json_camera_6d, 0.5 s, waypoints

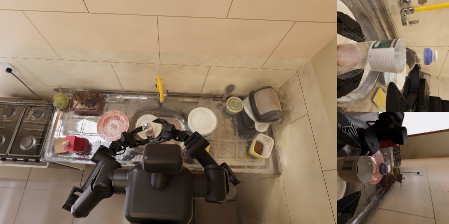R -133 101 1190, -92 -19 35, 32 -88 36, 95. L -124 136 1270, 82 -33 47, 52 78 -36, 61. Camera 1337, 0 -38 -92
{"right": {"position": [-0.133, 0.101, 1.190], "rotation": [-0.240, -0.444, -0.863, 0.322, -0.875, 0.360], "gripper": 0.095}, "left": {"position": [-0.124, 0.136, 1.270], "rotation": [0.242, -0.537, -0.808, 0.519, 0.775, -0.360], "gripper": 0.061}}

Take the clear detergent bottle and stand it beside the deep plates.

{"right": {"position": [0.006, 0.122, 1.168], "rotation": [-0.323, -0.473, -0.820, 0.288, -0.874, 0.391], "gripper": 0.095}, "left": {"position": [-0.210, 0.174, 1.246], "rotation": [0.213, -0.554, -0.805, 0.647, 0.697, -0.308], "gripper": 0.021}}
